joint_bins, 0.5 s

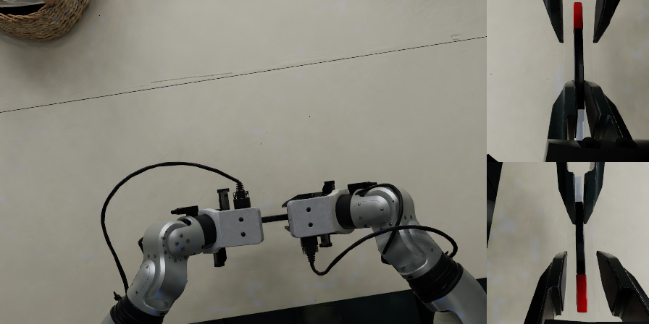R joints -58 -42 44 12 19 31 68, 303 -37 66, -2 70 -71, 100 1 -1, 30. L joints -54 38 -35 6 -13 33 -66, 301 18 54, 0 -70 -71, -100 -1 0, 9. Camera 355 29 853, 5 -1 -100, -12 -99 0

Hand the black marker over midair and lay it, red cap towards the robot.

128 128 128 128 128 128 128 94 123 127 128 125 127 137 128 0
